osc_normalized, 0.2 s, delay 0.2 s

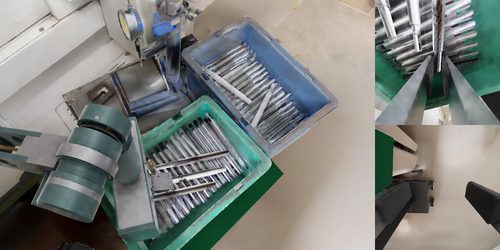R 426 -415 173, -1 1 -100, 3 -100 -1, 80. L 365 39 120, -1 -1 -100, -76 -65 2, 11. Camera 289 -81 668, 39 19 -90, 46 -89 1

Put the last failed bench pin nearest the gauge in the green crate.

[0.000, 0.000, 0.000, 0.000, 0.000, 0.000, -1.00, 0.009, 0.006, 0.035, 0.001, -0.004, 0.004, -0.65]
